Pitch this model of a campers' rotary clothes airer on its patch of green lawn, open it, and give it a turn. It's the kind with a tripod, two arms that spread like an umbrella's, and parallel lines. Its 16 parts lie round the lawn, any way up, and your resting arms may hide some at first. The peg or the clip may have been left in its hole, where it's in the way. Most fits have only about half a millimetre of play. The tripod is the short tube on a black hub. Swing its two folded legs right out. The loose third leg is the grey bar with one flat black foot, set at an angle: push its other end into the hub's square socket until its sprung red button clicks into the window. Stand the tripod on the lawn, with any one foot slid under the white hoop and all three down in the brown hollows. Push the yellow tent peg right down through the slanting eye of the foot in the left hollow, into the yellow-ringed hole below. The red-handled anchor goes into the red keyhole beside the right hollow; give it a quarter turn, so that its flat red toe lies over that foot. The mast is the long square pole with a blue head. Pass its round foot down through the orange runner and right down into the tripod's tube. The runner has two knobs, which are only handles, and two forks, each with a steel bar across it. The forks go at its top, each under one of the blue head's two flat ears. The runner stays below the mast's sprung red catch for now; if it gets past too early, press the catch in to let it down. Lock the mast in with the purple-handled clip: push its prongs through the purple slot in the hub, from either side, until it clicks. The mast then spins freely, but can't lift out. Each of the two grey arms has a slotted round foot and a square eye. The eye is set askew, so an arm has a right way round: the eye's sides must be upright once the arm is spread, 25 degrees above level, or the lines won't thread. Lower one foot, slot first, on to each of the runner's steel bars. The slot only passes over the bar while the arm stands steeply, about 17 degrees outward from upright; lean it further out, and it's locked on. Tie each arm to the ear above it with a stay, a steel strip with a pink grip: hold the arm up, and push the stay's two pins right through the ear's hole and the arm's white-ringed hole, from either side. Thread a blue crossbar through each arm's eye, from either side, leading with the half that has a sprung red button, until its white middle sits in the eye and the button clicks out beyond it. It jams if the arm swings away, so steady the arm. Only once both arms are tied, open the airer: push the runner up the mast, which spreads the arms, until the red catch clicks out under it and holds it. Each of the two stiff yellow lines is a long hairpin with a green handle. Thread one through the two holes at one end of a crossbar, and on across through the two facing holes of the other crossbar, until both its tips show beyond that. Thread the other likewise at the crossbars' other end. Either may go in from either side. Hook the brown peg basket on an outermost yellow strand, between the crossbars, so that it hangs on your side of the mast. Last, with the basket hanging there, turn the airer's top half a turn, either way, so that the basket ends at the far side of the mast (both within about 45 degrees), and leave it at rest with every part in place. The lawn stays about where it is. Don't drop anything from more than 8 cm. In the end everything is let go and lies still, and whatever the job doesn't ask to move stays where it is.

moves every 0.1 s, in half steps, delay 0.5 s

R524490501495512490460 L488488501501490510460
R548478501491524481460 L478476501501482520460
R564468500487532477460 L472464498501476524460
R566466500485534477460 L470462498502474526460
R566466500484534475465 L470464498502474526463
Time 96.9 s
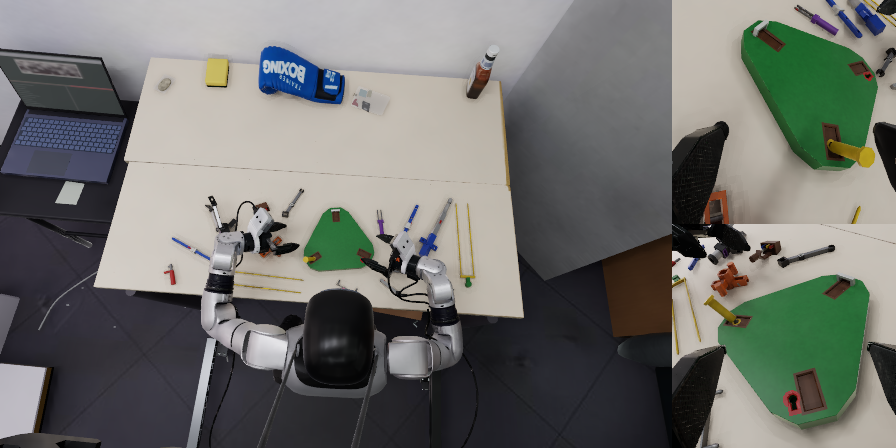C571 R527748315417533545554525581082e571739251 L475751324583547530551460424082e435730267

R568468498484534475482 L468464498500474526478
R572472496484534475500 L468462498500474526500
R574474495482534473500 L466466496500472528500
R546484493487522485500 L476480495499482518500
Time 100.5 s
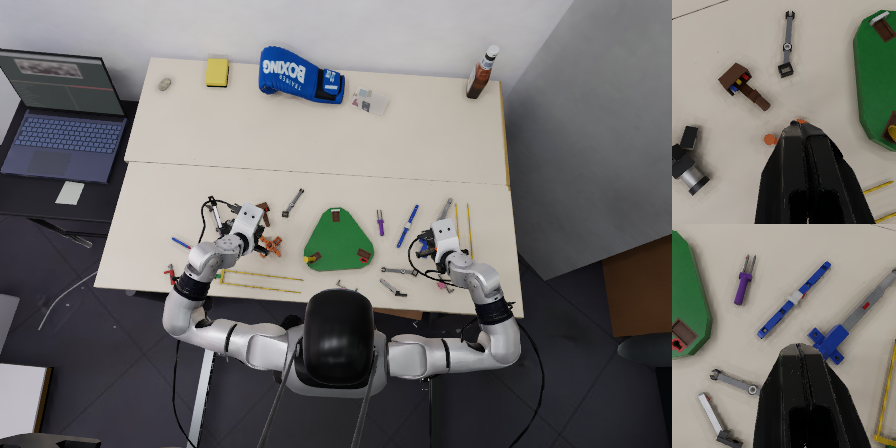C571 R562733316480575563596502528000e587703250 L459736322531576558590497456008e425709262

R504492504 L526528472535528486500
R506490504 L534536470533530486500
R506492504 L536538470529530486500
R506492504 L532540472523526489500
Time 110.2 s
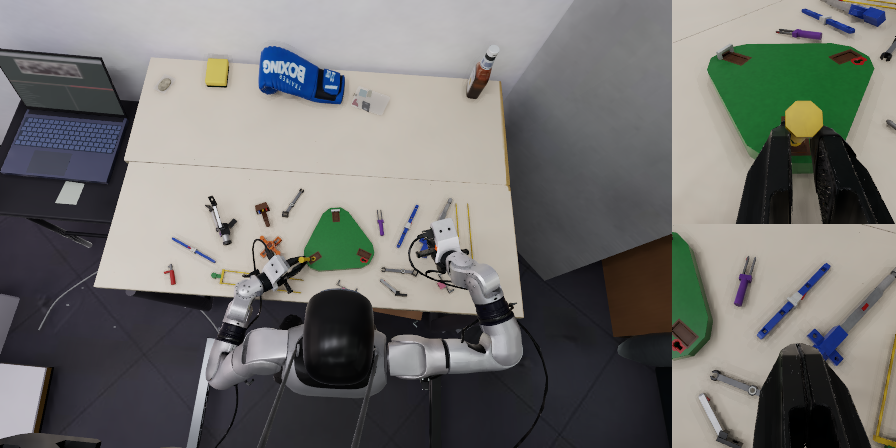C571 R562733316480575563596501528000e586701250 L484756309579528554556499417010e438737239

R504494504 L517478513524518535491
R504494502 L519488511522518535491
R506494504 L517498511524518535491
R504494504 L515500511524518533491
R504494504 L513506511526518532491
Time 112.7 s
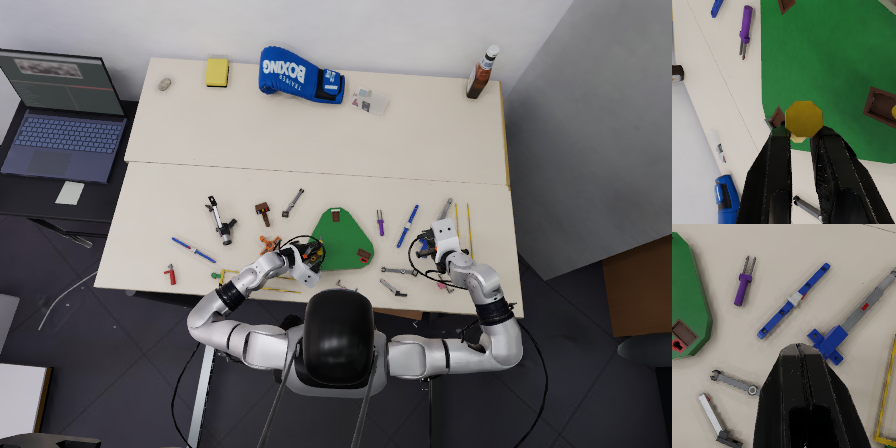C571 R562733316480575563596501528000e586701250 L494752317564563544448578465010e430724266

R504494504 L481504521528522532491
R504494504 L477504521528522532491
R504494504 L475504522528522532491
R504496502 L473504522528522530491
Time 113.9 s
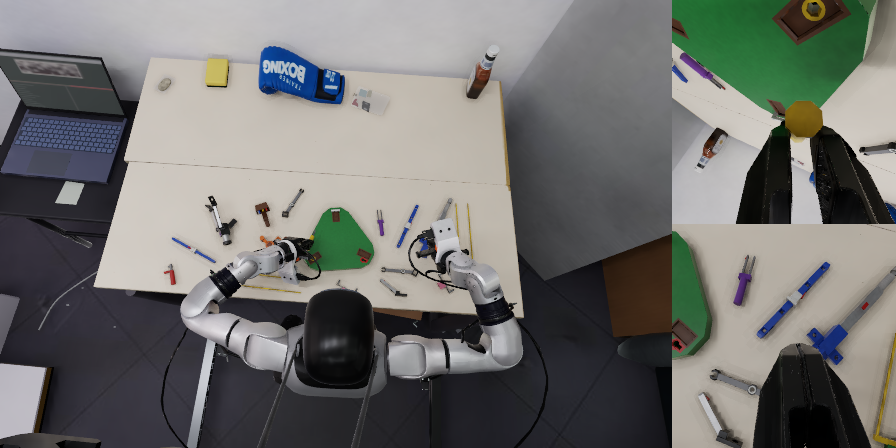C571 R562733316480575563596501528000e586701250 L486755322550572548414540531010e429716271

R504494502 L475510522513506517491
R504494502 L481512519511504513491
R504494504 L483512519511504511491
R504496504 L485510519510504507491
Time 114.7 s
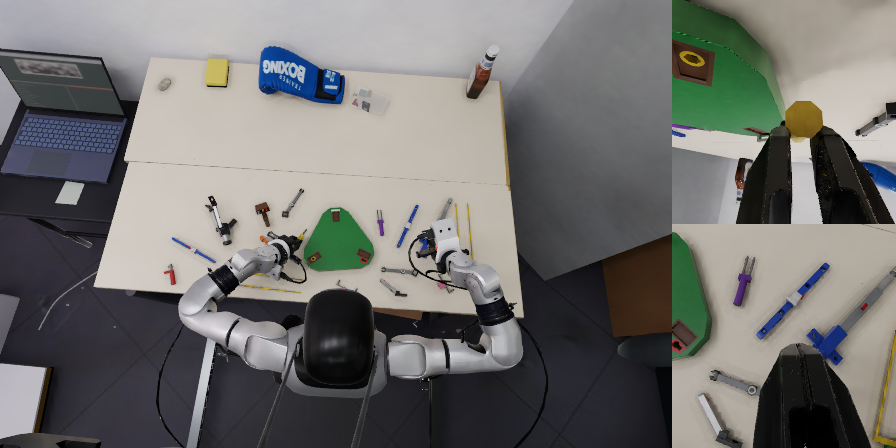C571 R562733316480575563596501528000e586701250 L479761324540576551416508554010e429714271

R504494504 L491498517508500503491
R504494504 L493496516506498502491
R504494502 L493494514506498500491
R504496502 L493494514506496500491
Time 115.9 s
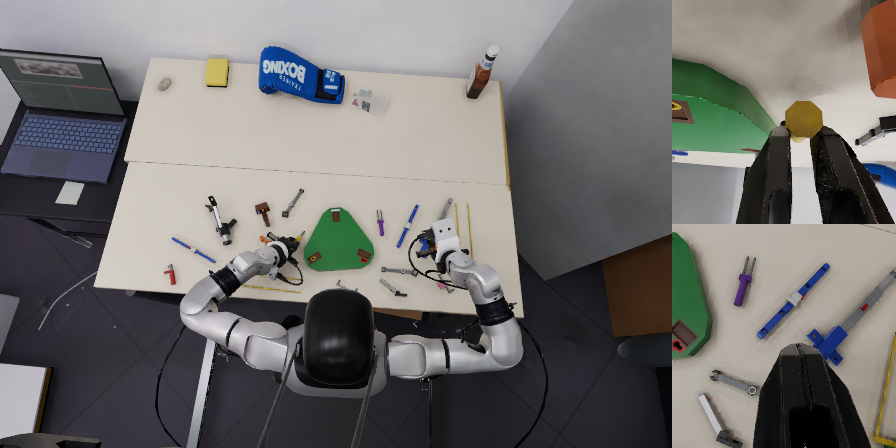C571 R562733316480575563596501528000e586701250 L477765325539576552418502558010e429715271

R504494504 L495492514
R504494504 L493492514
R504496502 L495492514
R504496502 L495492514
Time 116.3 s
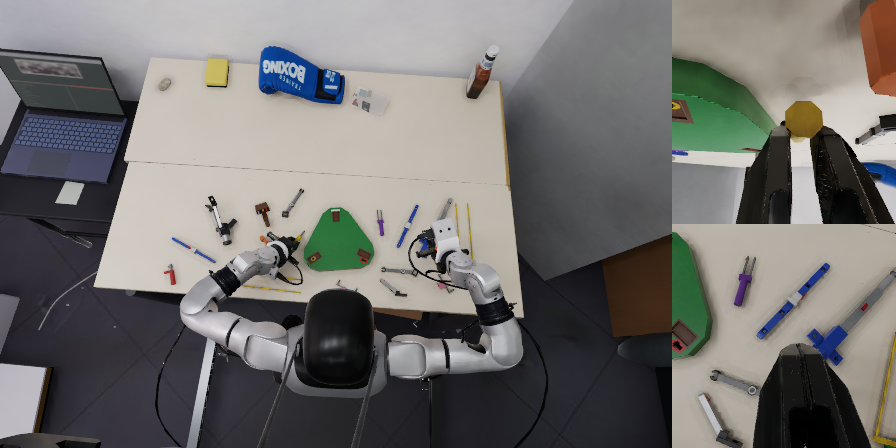C571 R562733316480575563596501528000e586701250 L477765325539576552419502558010e429715271

R504494504 L493492514
R504494504 L495492514
R504496504 L495492514
R504496502 L493492514
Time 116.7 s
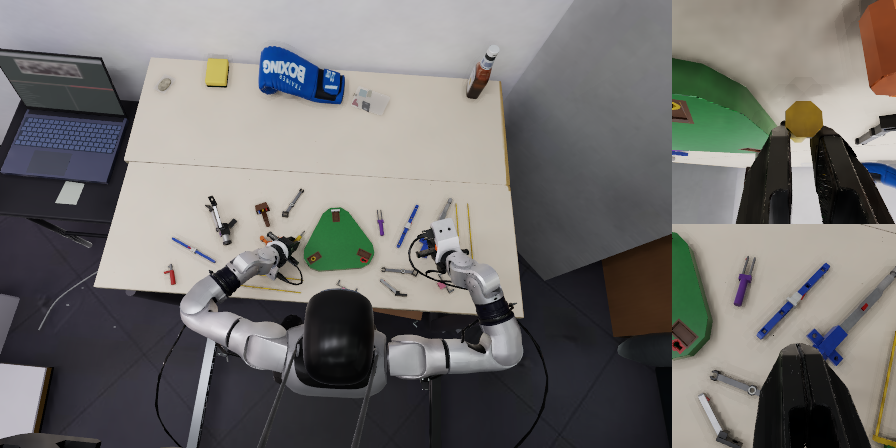C571 R562733316480575563596501528000e586701250 L477765325539576552419502558010e429715271

R504496502 L495492514
R504496502 L495492514
R504494504 L493492514
R504494504 L495492514
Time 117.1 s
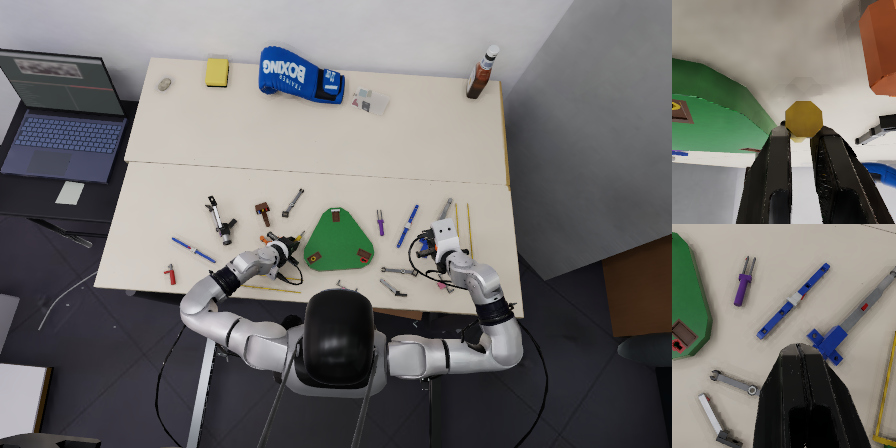C571 R562733316480575563596501528000e586701250 L477765325539576552419502558010e429715271

R504496504 L495492514
R504496502 L493492514
R504494504 L495492514
R504494504 L495492514
R504494504 L493498516
R504496502 L493504518
R506496502 L493508520
R504496502 L493510520
R504494504 L493506518
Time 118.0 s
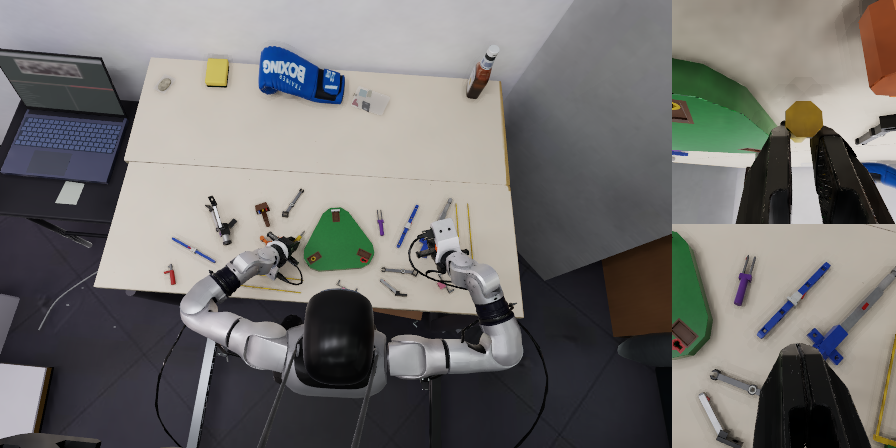C571 R562733316480575563596501528000e586701250 L477765325539576552419502558011e429715271

R504496504 L491506517e502492508
R504496504 L493506514e500488508
R504496502 L495504512
R504494502 L495500512
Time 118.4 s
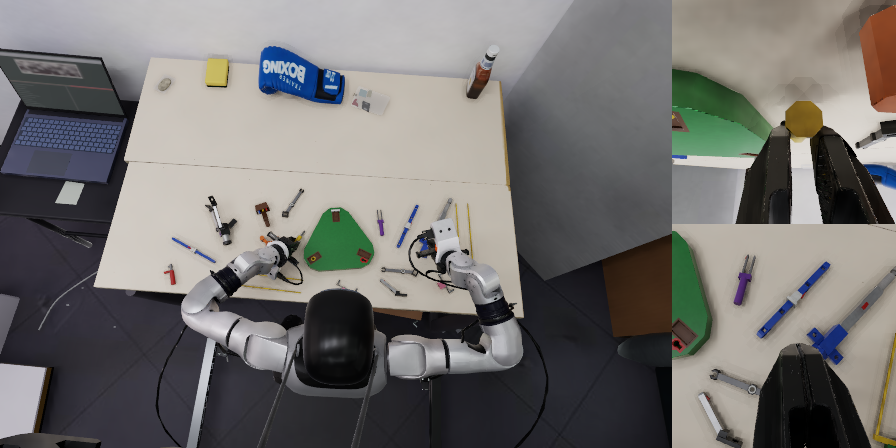C571 R562733316480575563596501528000e586701250 L477767325539576552419502558011e429716272

R502494504 L493494514
R502494504 L493492514
R504496504 L493492514
R504496502 L493492514
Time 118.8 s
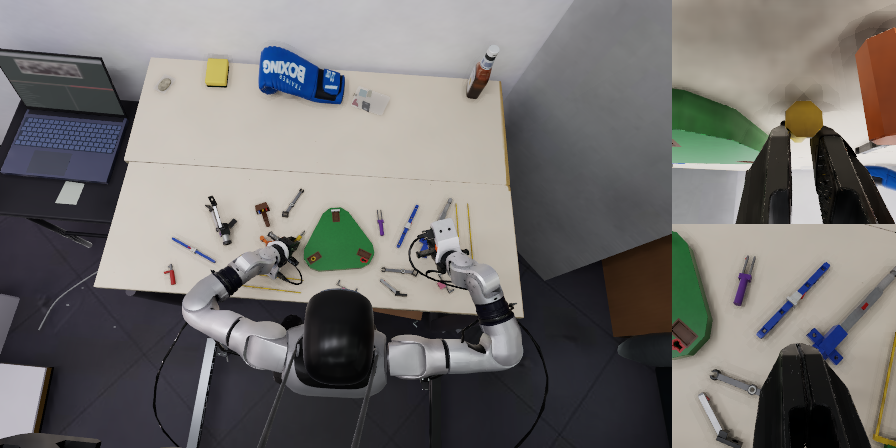C571 R562733316480575563596501528000e586701250 L477770325539576552419501558011e430716272

R504496502 L493492514
R504494502 L493492514
R504494504 L495494512
R504494504 L497494510
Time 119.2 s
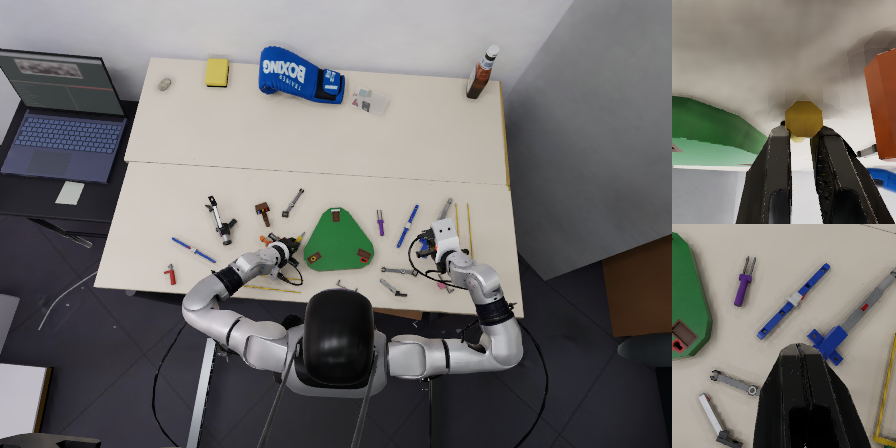C571 R562733316480575563596501528000e586701250 L477770326539576552419501558011e430715272

R504496502 L498496506
R504496502 L498496504
R504494502 L498498504
R504494504 L500498504
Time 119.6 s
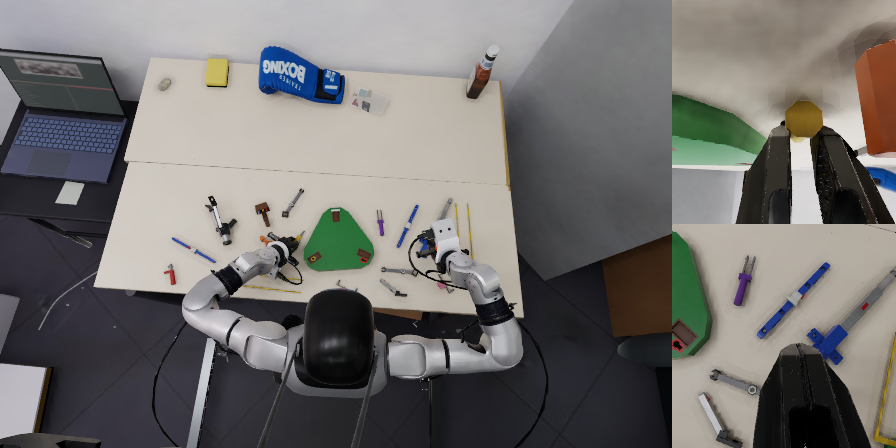C571 R562733316480575563596501528000e586701250 L476769327538576553418501558011e430715273

R504494504 L500498504
R504494504 L500498504
R504496502
R504496502
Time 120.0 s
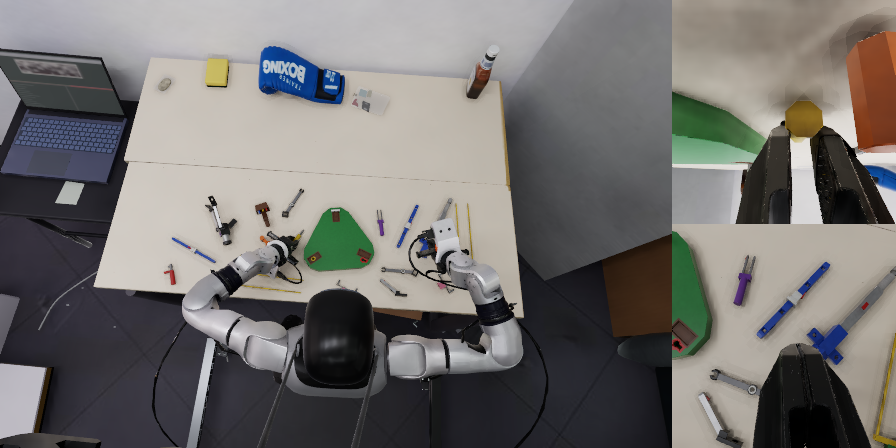C571 R562733316480575563596502528000e586701250 L476769327538576553418500557011e430715273

R504494504 L500498504
R504494504
R504496504
R504496502
R504496502 L502498500500500498514
R504496502 L500500500500500498515
R504494504 L493488490500500498511
R504494504 L485478483
R504496504 L486468475
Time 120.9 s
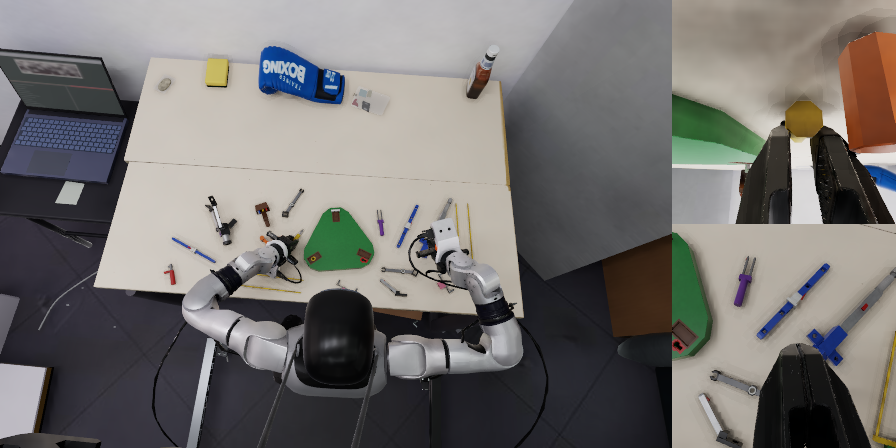C571 R562733316480575563596501528000e586701250 L476769327537576554418500557011e430715273

R504496502 L494466472
R504496502 L499478480
R504494504 L503490490e496482496
R504494504 L504498496e500490502
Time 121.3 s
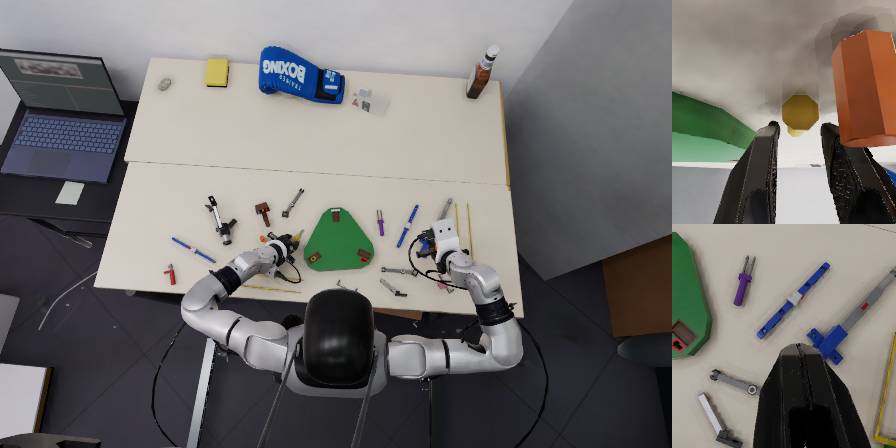C571 R562733316480575563596501528000e586701250 L473768326537576554418500557023e429713271

R504494504 L502502494
R504496502 L500506492
R504496502 L500504494
R504496502 L500502496
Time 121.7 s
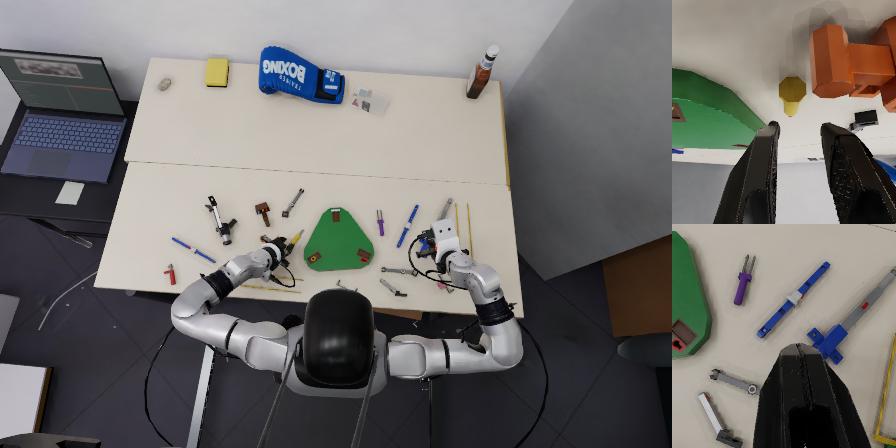C571 R562733316480575563596501528000e586701250 L472763324538575554418500557023e427709269

R504494504 L500502496
R504494504 L500502496
R504494504 L500502496
R504494504 L500502496
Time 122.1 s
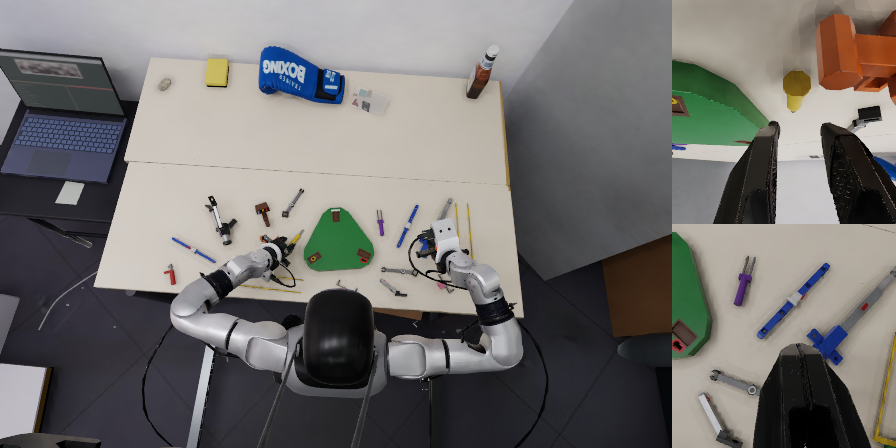C571 R562733316480575563596501528000e586701250 L473763323538575554418501557023e427708269

R504496502 L500502496
R504496502 L500502496
R504494504 L498502496
R502494504 L498502498
R504494504
R504496504
R504496504
R495508488498494498524 L473490492496488504512
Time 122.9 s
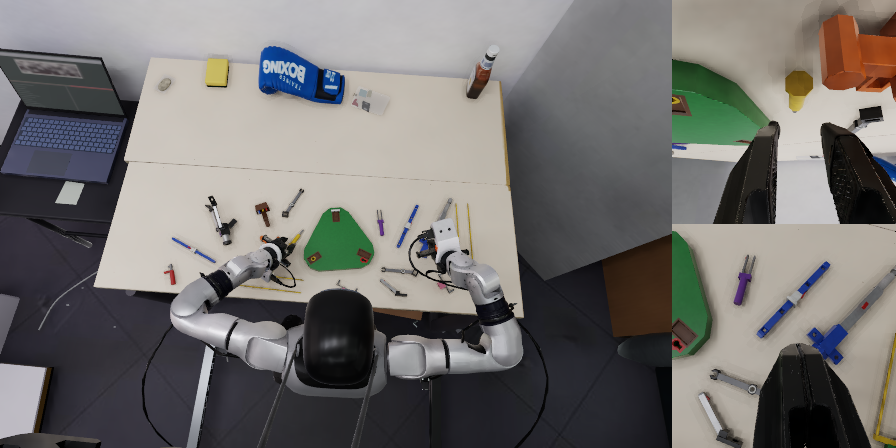C571 R562733316480575563596501528000e586701250 L473763323539575554418501557023e427708269

R488518473496486496524 L447476485492474506512
R488516475496484496516 L453476485492476504508
R488514473498482494500 L455480491490472503500
R486522467496478494500 L446484495488466503500
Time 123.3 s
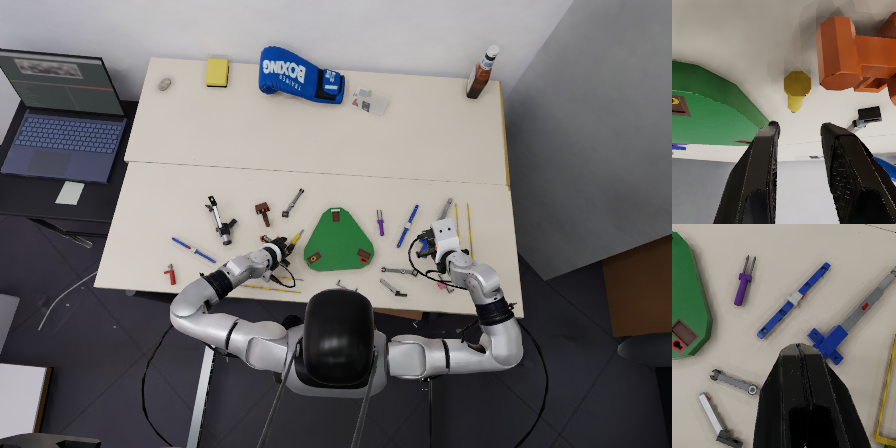C571 R562733316480575563596502528000e587702249 L473763323538575554418501557023e426707268

R481532457492474493500 L432484498486458507500
R483532459493474490500e501508482 L432486500488456507500
R481536457491474491500e501502480 L430488502488456507500
R479534459494474492500 L428490504488454507500
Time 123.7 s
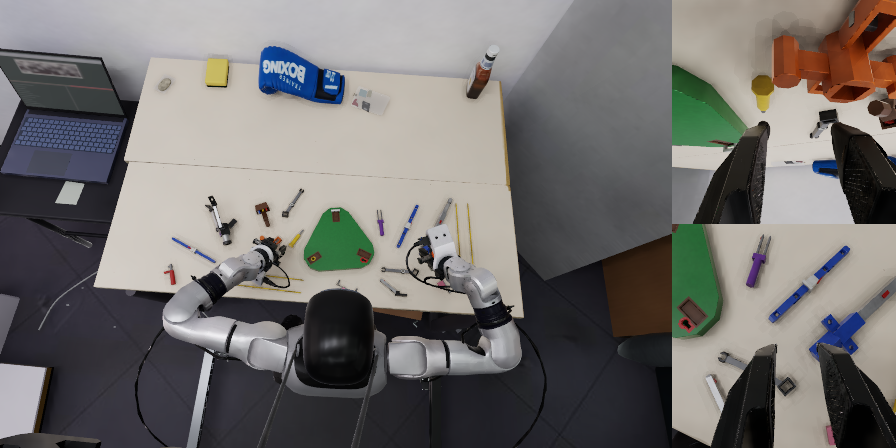C571 R560737311475578558593503537023e587705248 L464759321528579555411500545035e425702265

R476530465496474494500 L426490507486454507500
R480538461494474492500 L426492505487454509500
R481542459492474493500 L426494505487456509500
R482542463492476493500e499496488 L434498504488460507500
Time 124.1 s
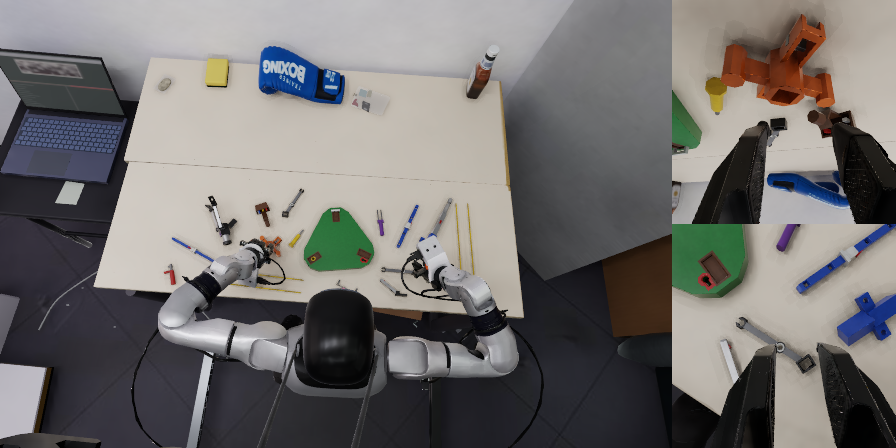C571 R555744302469583547586503551023e587708246 L452757320510584553402498522035e425698263

R484532475494482494500e500490492 L446500503492470504500
R487528483496488496500 L456506505494476504500
R489526487498492498500 L464510506496482504500
R491524491498494498500 L470512508496484502500
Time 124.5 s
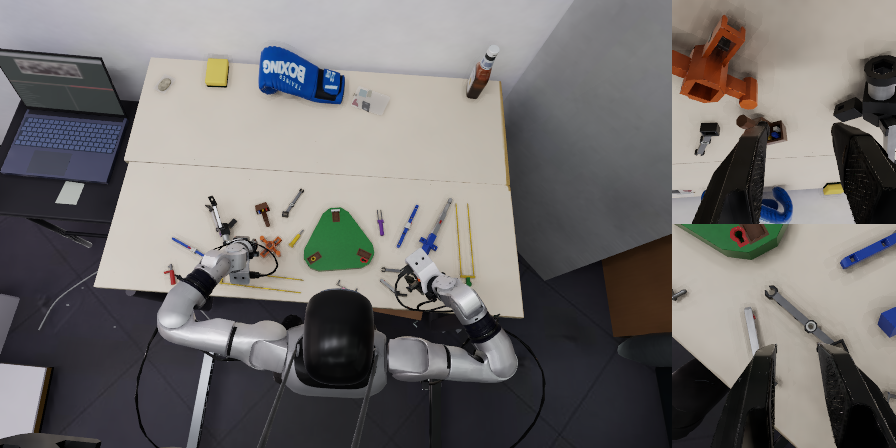C571 R551750295464585537576504565023e587709243 L440756321492588547400493496035e425697264

R494520492498494498500 L472510506496486502500
R496518492 L476508505498488502500
R496516494498496498500 L476506503498490504500
R496516494e500494504 L478506503498490504500
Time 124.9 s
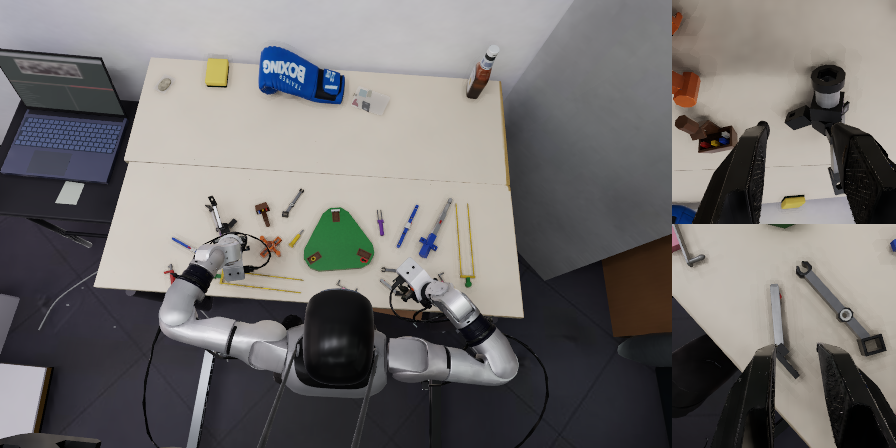C571 R548755291463587532570504571023e587709243 L433757322483589541402490481035e425698265

R496516494498496498500 L478506505498490502500
R498512494 L482504505498492502500
R500508498 L486502503
R502504500 L490500501
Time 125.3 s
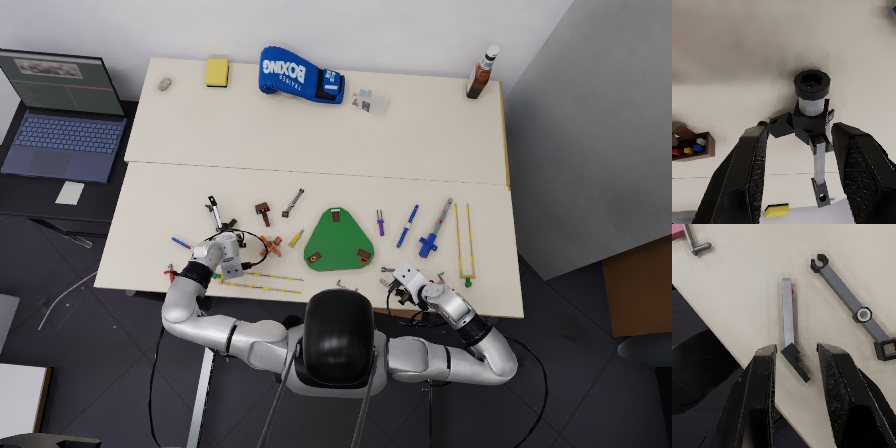C571 R546758289462588529568505574023e587710243 L430758323479590538404488475035e426700267

L492498500
L494498502
L494498502
L494498502
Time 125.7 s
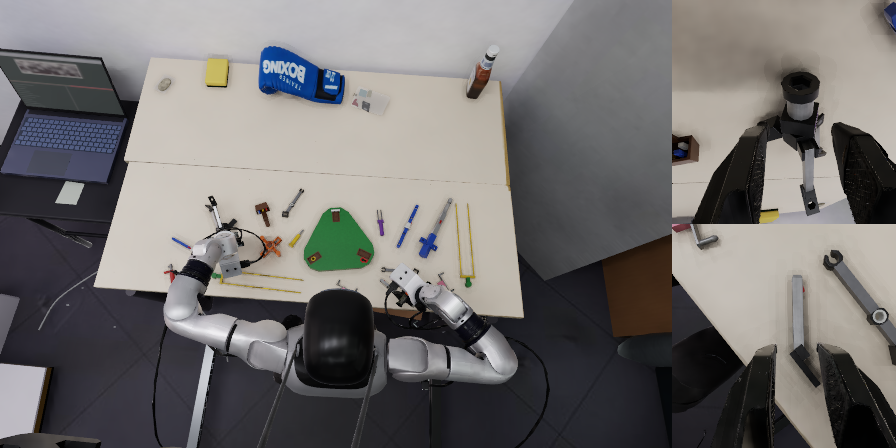C571 R545760289461588528566506575023e587709243 L428759324477590536405487472035e426701268

L494498500
L494498500
L494498500
L494498502
L494498502
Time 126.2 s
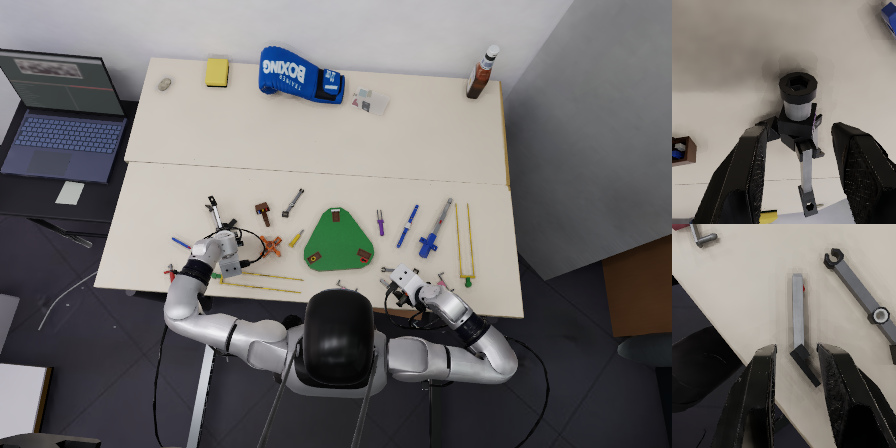C571 R545760289462588528566505575023e587710243 L428759324477590536405487472035e426701268

L494498500
L494498500
R494516504 L490514507500496500500
R489528509 L489526513
R489532509 L485530515500492500500
R494532504 L481524511500492500500
R496528502 L483518509500492500500
R498518504 L484512507
R500516502 L488512507
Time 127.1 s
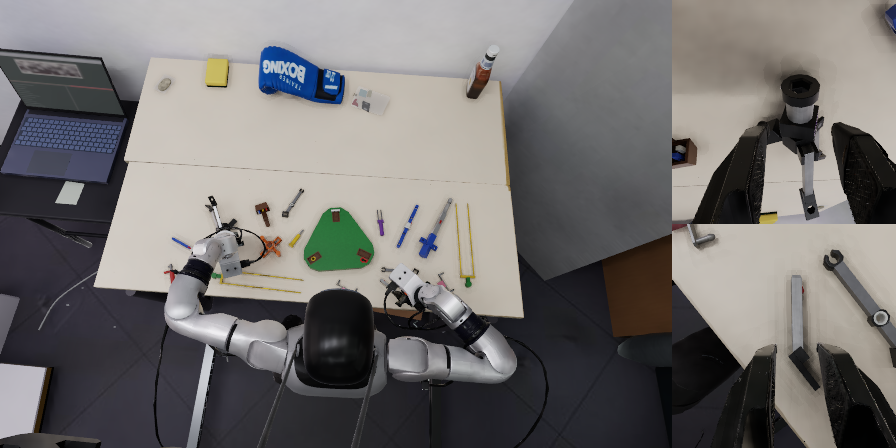C571 R544762290461588529565505575023e586711244 L428762324478591535405488472035e426702269

R500514504 L489510509
R496516506 L489512509
R496514506 L489512509
R500512502 L489508509
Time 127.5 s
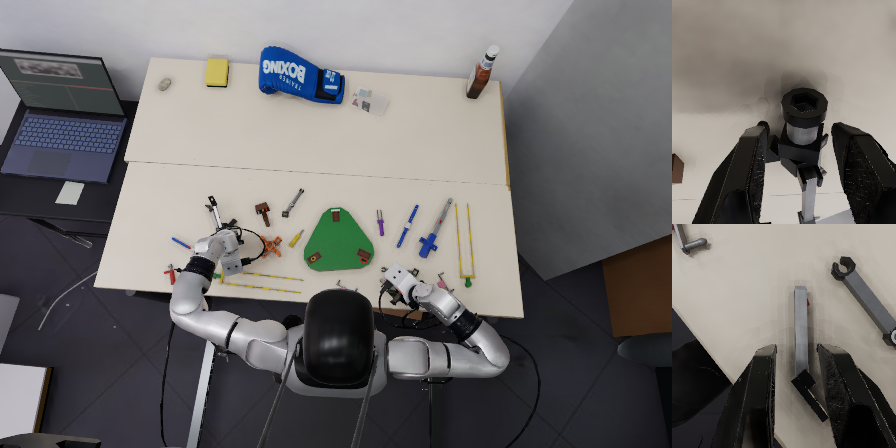C571 R542766291461588528566505575023e585716247 L426766326477591534406488468035e427705271

R502506502500500498476 L490502507502498502465
R500502504500498498476 L492498504502498502465
R500500502500498500490 L494498502500498502477
R500500502500500500494 L494498502500498502477
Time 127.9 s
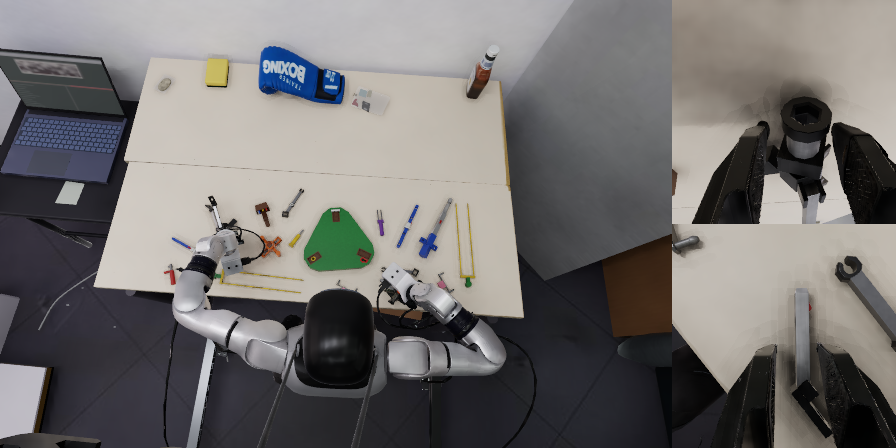C571 R541769291461588528566505575023e585718248 L426768327477591534406488468035e428707272

R500500500500500500494 L494498502502500502477
R502500500500500500494 L494498502
L494498502
L494498502
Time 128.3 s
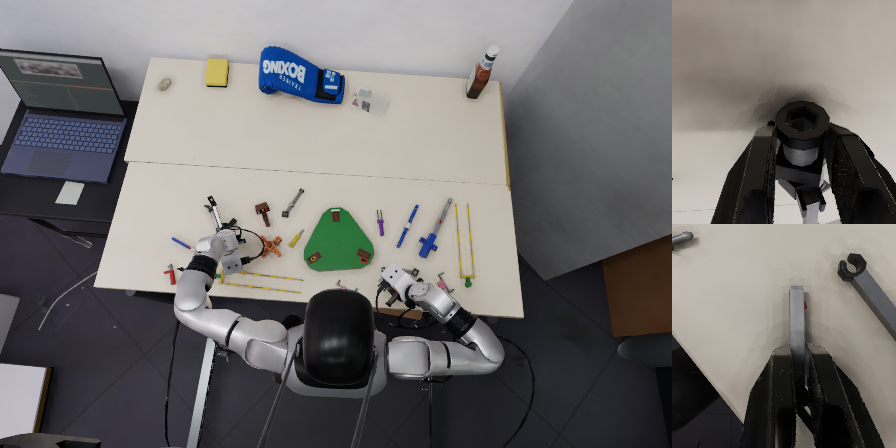C571 R542770292462588528566505575007e585719248 L425769327477591534406488468025e428707273

L494498502
L494498502
L494498502
L494498502
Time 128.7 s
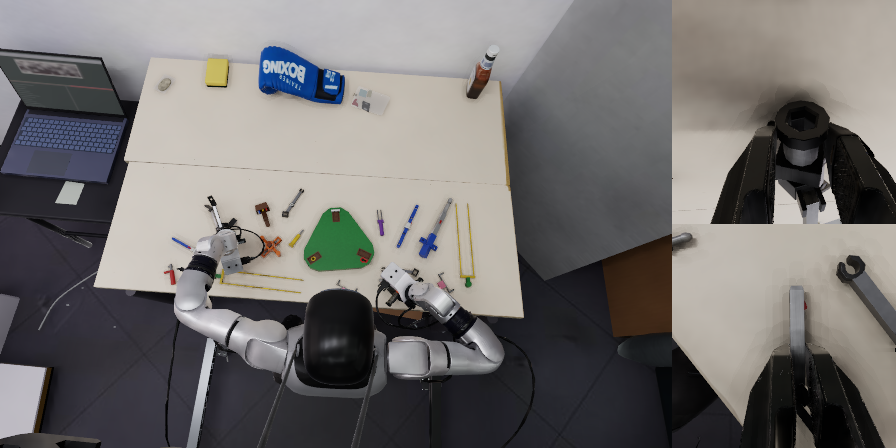C571 R541770292462588528565505575007e585719248 L425769327477591534406488468025e428707273

L496498500
L496498500
L496498500
L496498502
L496498502
L494498500
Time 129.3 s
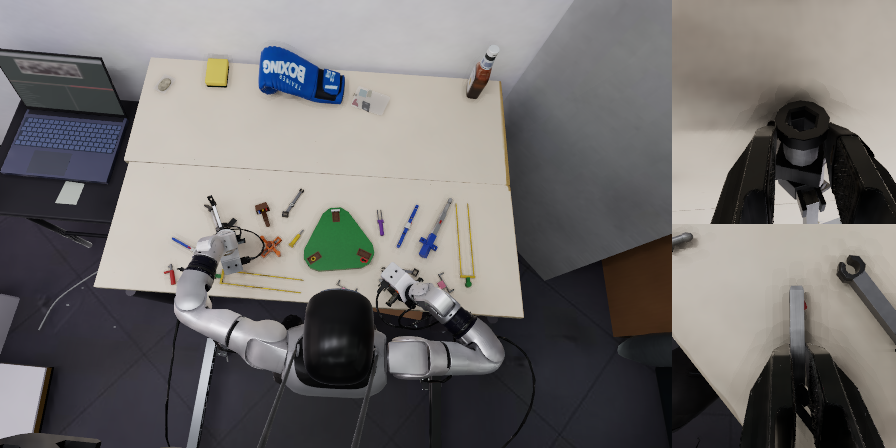C571 R542770292462588528565505575007e585719248 L425769327477591534406488468025e428707273

L496498500
R500484500 L496482502
R500468500 L494466500
R494454498 L498454502
R490450499 L502452502
R492468498 L502468502
R492484497 L500484500
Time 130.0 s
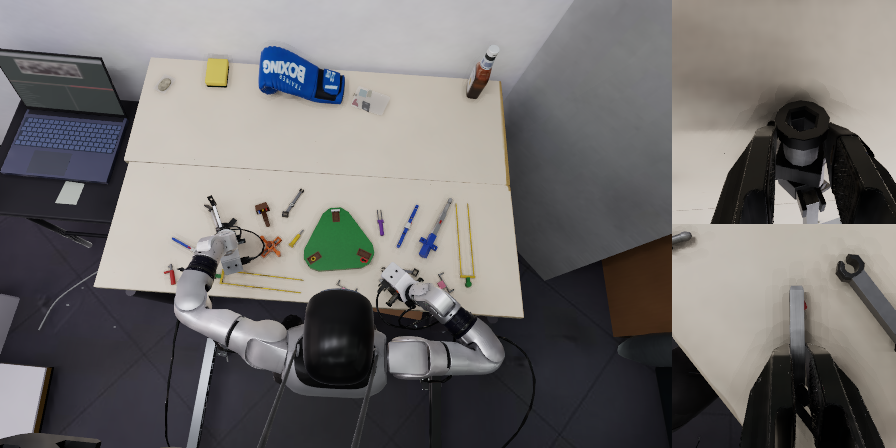C571 R543769292463589528566504575007e585718248 L425769327476591534406487468025e428707272

R494494498 L500492502
R494496500 L498492504
R494496500 L498494504
R494498498 L498494504
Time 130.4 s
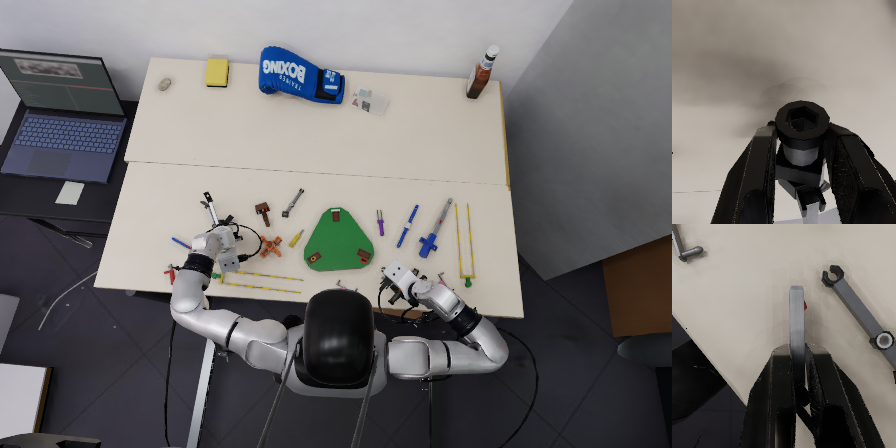C571 R543762292463589528566504575007e585715249 L424762327476591534406487468025e428704272

R494498498 L498494504
R494498498 L498494504
R494498498 L498494504
R494498500 L498494504
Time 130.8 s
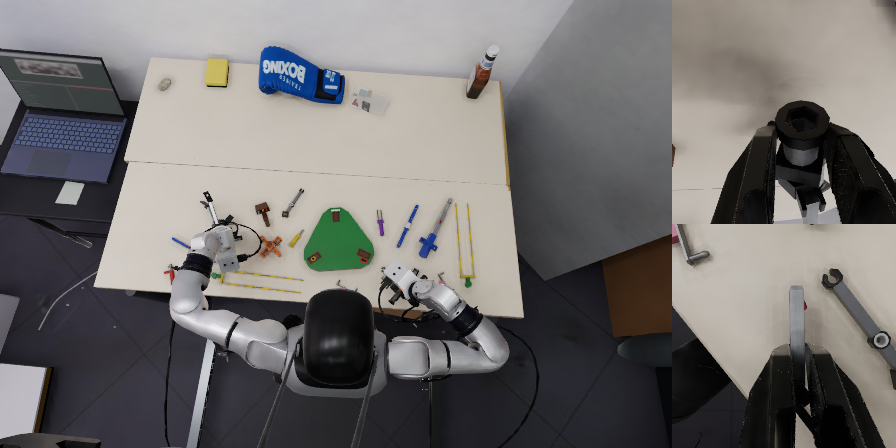C571 R543762292463589528566504575007e586715249 L425762327476591534406487469025e428704272

R494498500 L498494504
R494498500 L498494504
R494498500 L498494504
R494498500 L498494504
R494498500 L498496502
R494498500
R494498500
R494498500
R490486507504496506493 L502468500500498498490
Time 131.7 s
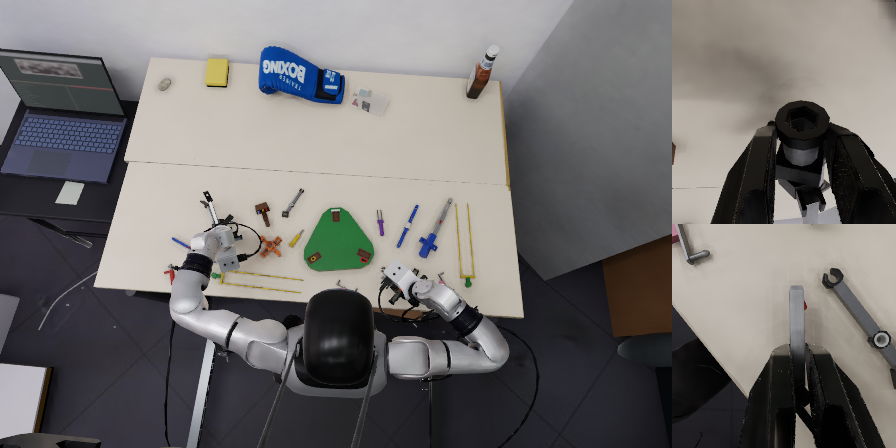C571 R543762292463589528566504575008e586715249 L425761327476591534406487468025e428703272

R487474511508492507493 L504440500500498496490
R485468515513490509493 L508428500
R483468519515486511493 L526440500497494484490
R481468523519484515493 L538450506496488474490
R482470527521484515493 L551464509496482464490
R482472529521484515493 L559476510496480460490
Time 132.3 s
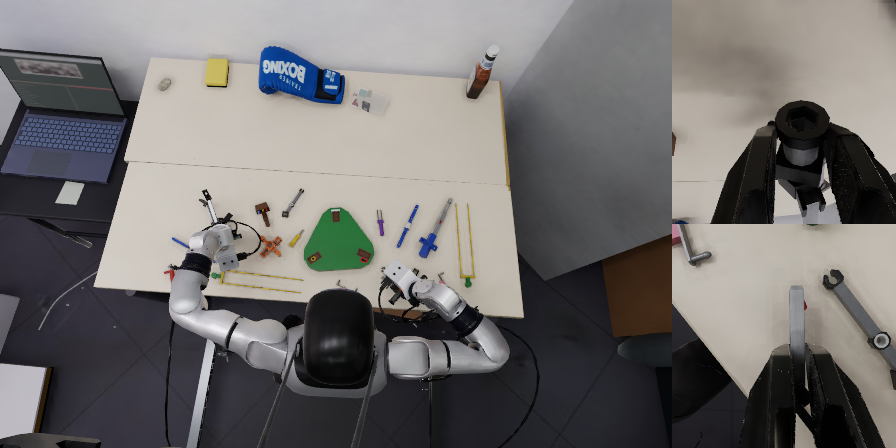C571 R542760292461588528565505576008e586714249 L424756328476590535406488467025e428702272

R484472531523484515493 L561482510497478458490
R486476529521484515493 L561484514499478458490
R486476529521482517493 L561484516499478458490
R484476529523482517493 L563484518499478456490
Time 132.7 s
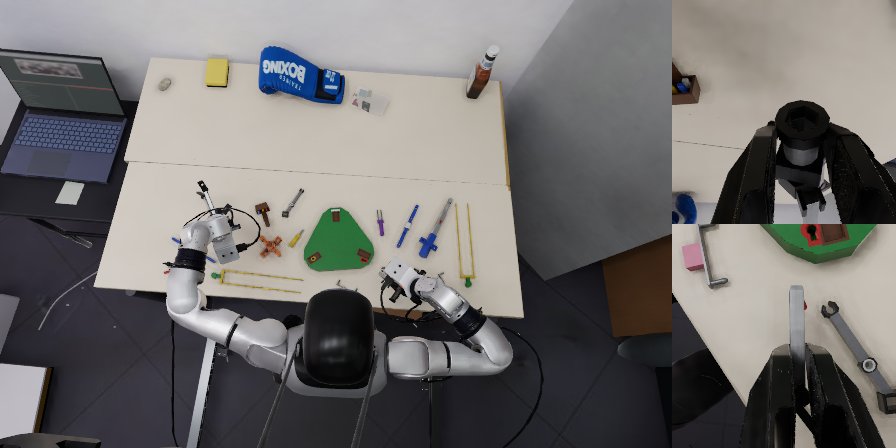C571 R539756295452582531558503581008e586712247 L430745330485593533408498462025e428698273

R484480525521482517493 L563482518499478456490
R483480523521482515493 L563482516499480456490
R483482521519484515493 L563482514499480458490
R483480523521484515493 L565482514497480458490
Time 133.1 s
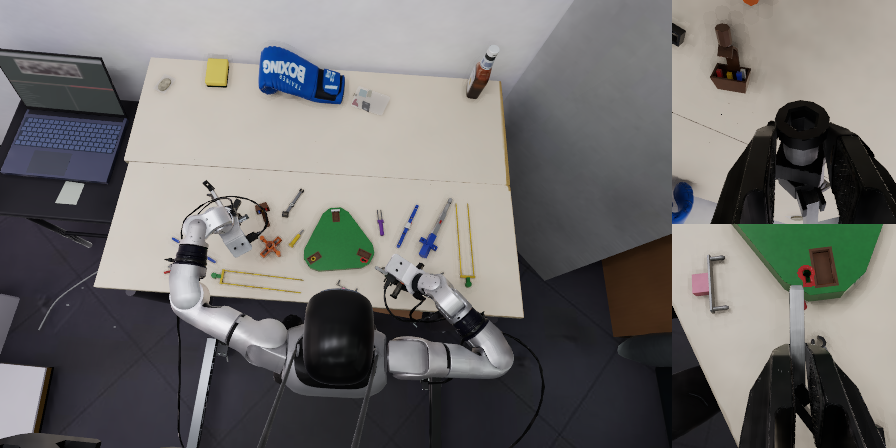C571 R537752299442574535550498587008e586713246 L440742331502595531415518450025e429699275

R483480523521482515493 L571480510493482456490
R483480523521482515493 L570480506491482456490
R483482521519482515493 L568478500487484457490
R483482519519482515493 L568476498485484457490
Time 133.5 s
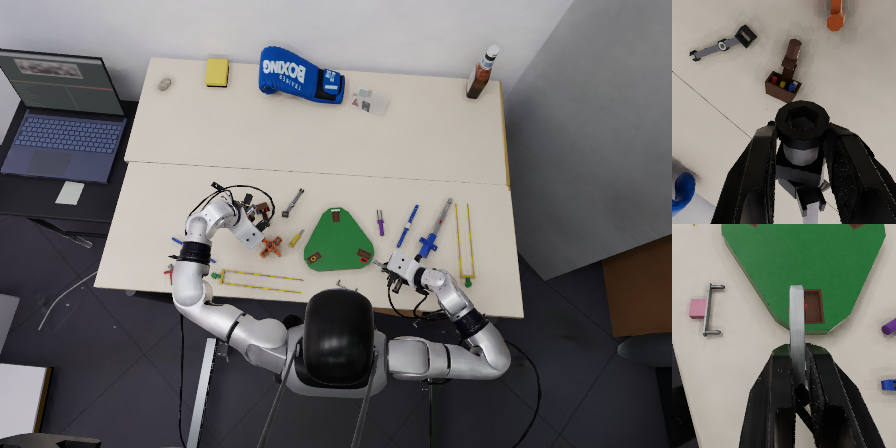C571 R535749303433564537542492590008e585716246 L449740334521592532430537439025e430700277

R485482519519482515493 L566474496481488457490
R485482519521482515493 L564474492479488459490
R483482519521482515493 L561472488477490459490
R483482519521482515493 L561468486478492461490
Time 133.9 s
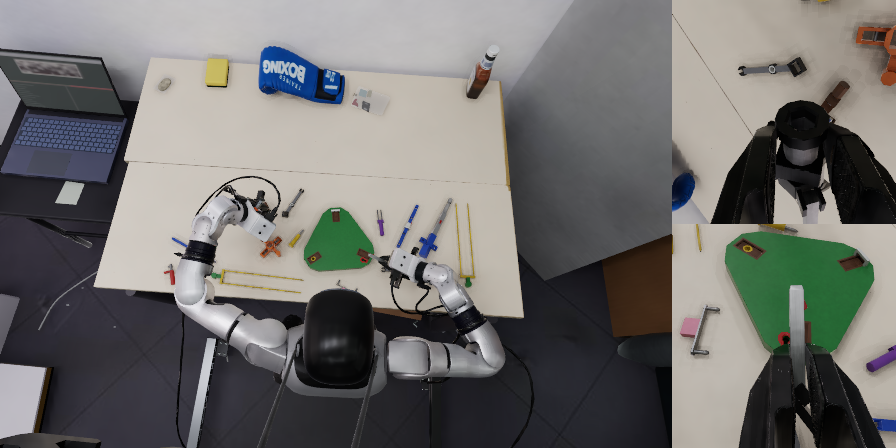C571 R532746307424553537534485593008e584720247 L460737335539587532449548429025e431701278

R483482519519482515493 L561468482474494462490
R483482519519482515493 L559466480474496462490
R483480519519482517493 L557466480472498462490
R483480517521482517493 L557466478472498462490
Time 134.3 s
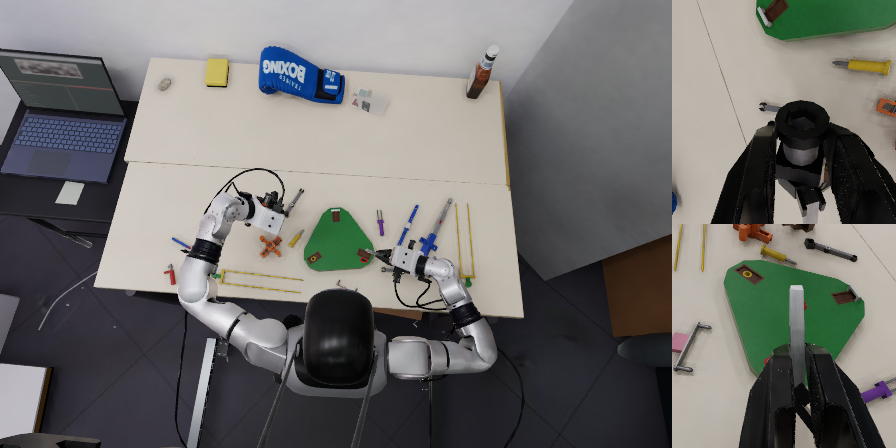C571 R530744310416542534527478594008e582724250 L470733334555579526468549419025e432702279

R483480517521482515493 L553466477472498462490
R483480517521482515493 L551464477472500464490
R483478517521482515493 L551466475470502464490
R483478517521482515493 L548466473470502464490
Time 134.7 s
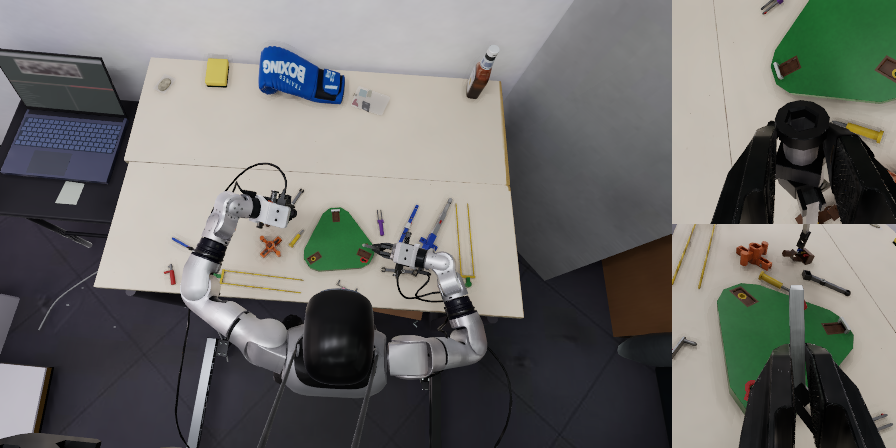C571 R527742314410531529520470593008e579729255 L479729331571569516481540410025e433703280

R481478517521482515493 L546464471470502464490
R481478517521482515493 L546464471468504466490
R481476517519482515493 L544464471468504466490
R481474517521482517493 L542466471468504466490
